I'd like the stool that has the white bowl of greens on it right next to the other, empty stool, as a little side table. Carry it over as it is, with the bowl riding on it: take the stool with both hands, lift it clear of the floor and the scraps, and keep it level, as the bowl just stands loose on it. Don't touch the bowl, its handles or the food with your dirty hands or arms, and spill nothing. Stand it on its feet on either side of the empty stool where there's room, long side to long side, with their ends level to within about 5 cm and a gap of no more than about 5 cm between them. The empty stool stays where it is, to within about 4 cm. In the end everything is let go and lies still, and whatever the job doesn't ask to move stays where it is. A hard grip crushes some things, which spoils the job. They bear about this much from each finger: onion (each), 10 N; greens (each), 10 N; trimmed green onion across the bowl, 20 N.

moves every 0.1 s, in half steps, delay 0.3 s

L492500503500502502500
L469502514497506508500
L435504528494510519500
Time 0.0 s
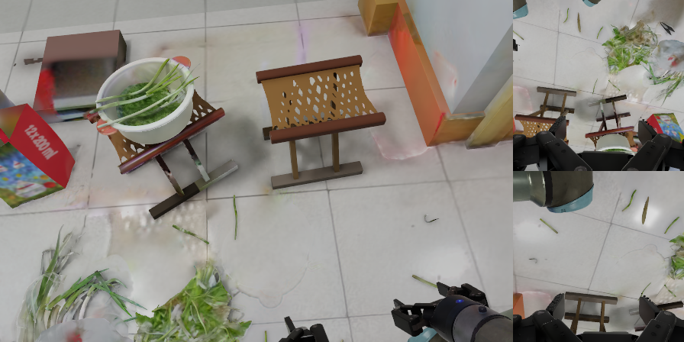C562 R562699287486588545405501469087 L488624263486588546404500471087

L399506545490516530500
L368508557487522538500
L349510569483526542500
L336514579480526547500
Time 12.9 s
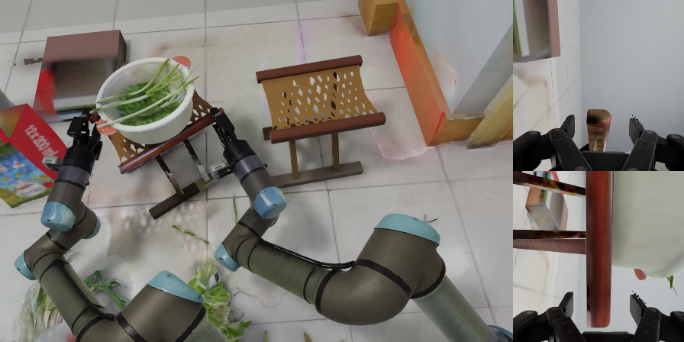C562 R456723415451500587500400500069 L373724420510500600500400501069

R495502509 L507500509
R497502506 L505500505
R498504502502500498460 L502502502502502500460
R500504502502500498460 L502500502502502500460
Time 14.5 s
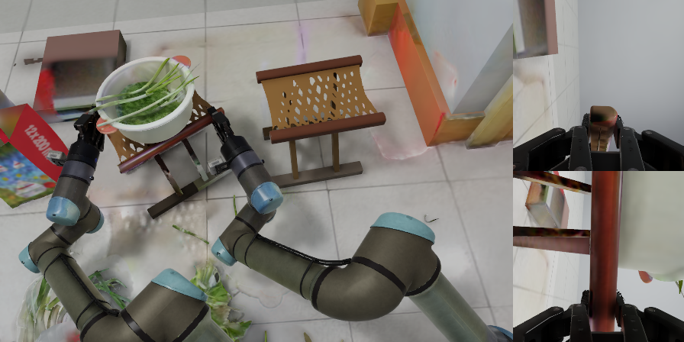C562 R455724417451500587499400500031 L375724422510499599500400499031

R500474500 L500478500
R500466500 L500464500
R500462500 L500458500
R500462500 L500458500
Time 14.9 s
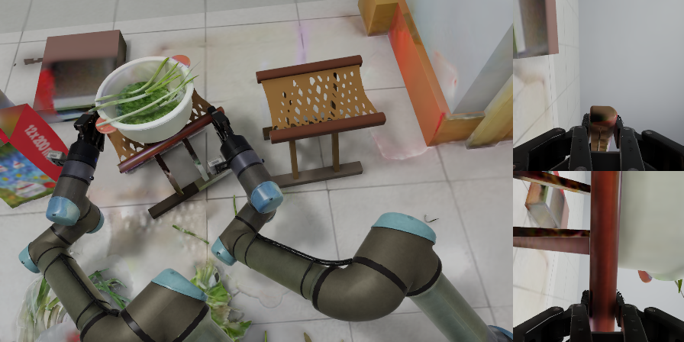C562 R455723417451501587499400500031 L375723422510500599500400500031

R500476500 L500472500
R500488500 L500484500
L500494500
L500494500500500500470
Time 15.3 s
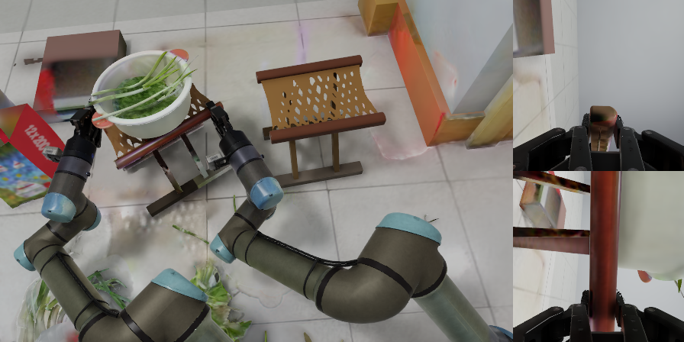C562 R455717417451501587499400500031 L375718422510500599500400500031

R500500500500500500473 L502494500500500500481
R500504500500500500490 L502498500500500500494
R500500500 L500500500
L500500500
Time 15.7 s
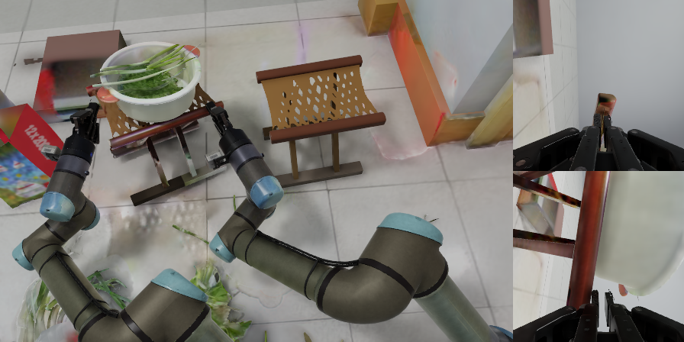C562 R455716417451500587499400500005 L375717422510500599500400500003

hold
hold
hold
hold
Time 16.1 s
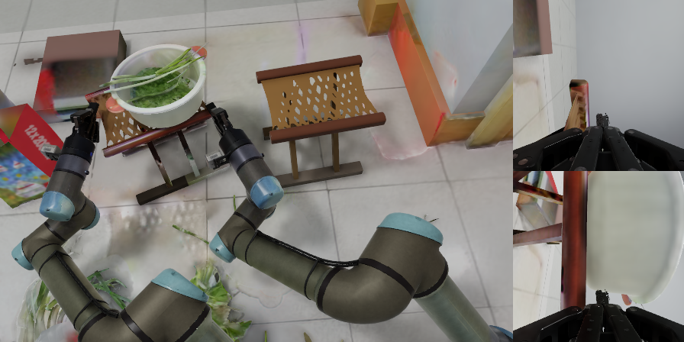C562 R455716417451500587500400500000 L375716422510499599500400499000

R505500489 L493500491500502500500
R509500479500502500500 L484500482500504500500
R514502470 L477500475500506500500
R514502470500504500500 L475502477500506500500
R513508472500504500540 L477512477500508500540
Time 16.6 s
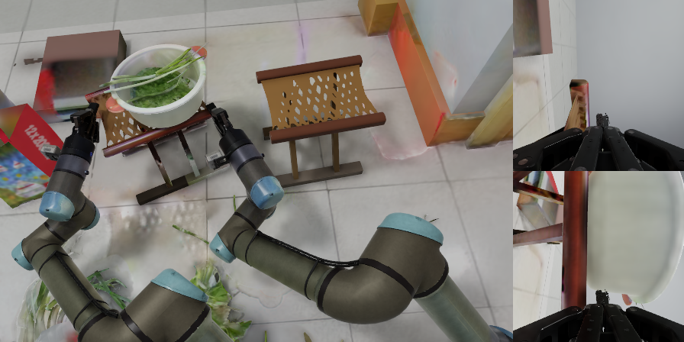C562 R455716417451500587499400500000 L374716422511499599500400499000

R509514475500506500540 L479516476500508500540
R509520479500506500540 L481518474498510500540
R509522479500506500539 L481520474498508498533
R505522489500504500526 L489526479498510498520
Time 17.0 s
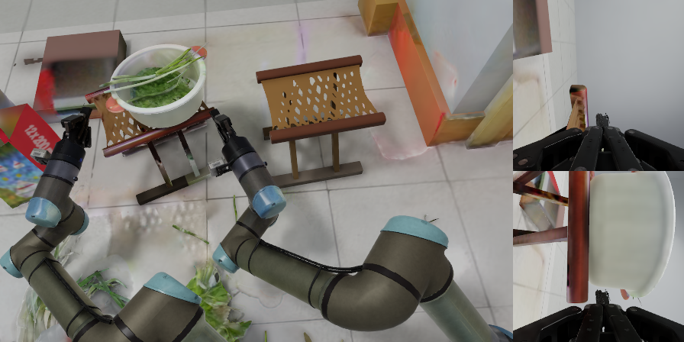C562 R458717411453500588499400500008 L371715417515499599500400499008

R500524498500504500513 L496534486500508498507
R497524506500506500500 L503538492500510500500
R497528506 L503538492500508500500
R490518513498504500500 L510532501500508500500
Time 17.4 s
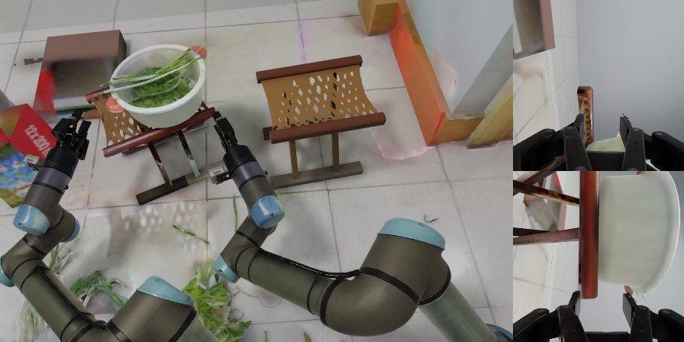C562 R459720409456500590500400500054 L369719413522500598500400500048

R487512522 L517528508500506500500
R486506530498504500500 L522526515500506500500
R490508530 L524524515498506498500
R489508526 L522518517
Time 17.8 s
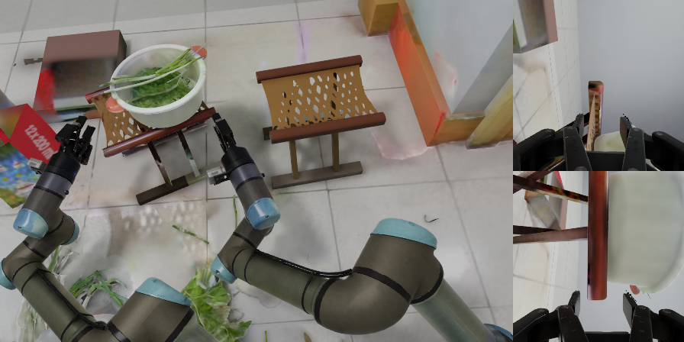C562 R458723410459500591500400500054 L370723412526500597500400500048

R493506521 L520512518
R492506517 L519510520
R494506515 L516510518
R494508513 L514510516
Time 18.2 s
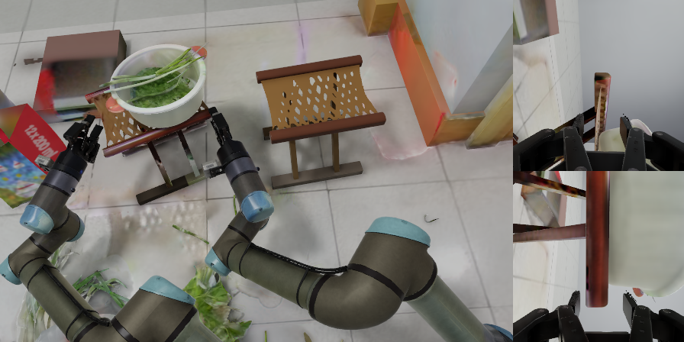C562 R456723415460500592500400500054 L375725415529500596500400500048

R495508509 L509508511
R495506511 L507508509
R494506513 L509508509
R496506513 L507508509
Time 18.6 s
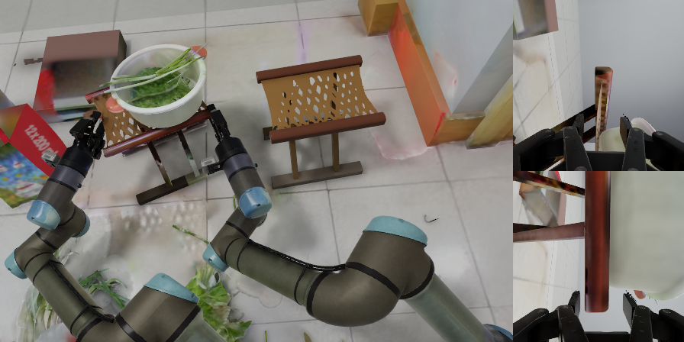C562 R455723417460500592500400500054 L377726418529500596500400500048

R497508508 L505508507
R500508504500502500460 L500508504500500500460
R498508502500502500460 L500508502500500500460
R500506500500502500460 L500508502500500500460
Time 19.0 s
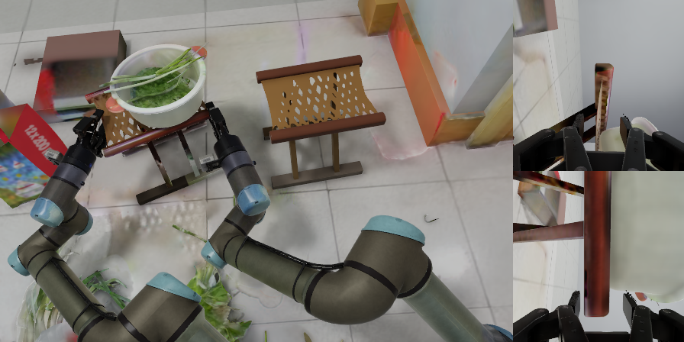C562 R454723419460500592500400500054 L379726419529500596500400500048

R498502498500500500464 L500508500500500500470
R500500500500500500470 L500506500500500500486
R500500500500500500469 L500504500500500500492
R500500500500500500469 L500502500500500500492
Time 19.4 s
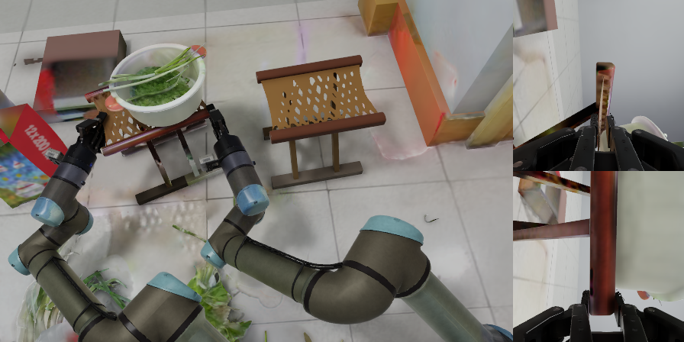C562 R454724420461500592500400500031 L379726420529500596500400500010

L500502500500500500492
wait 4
R500494500 L500494500
R500488500 L500488500
R500476500 L500476500
R500466500 L500464500
R500458500 L500454500
R500470500 L500464500
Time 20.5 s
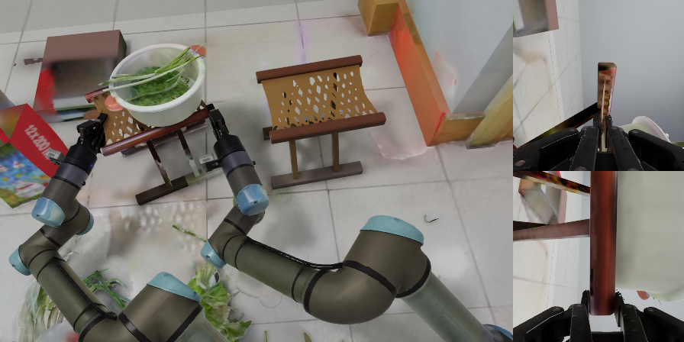C562 R454724420461501592500400501031 L379727420529500596500400500008

R500482500 L500478498
R500492500 L502486498
R500492500 L502488498
R502494498 L502488498
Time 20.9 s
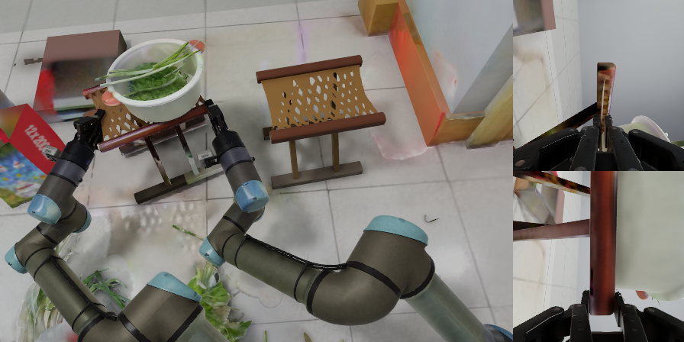C562 R454719420461501592500400501030 L379722420529500596500400500008

R500496498 L500488500
L500490500
L500494500
hold
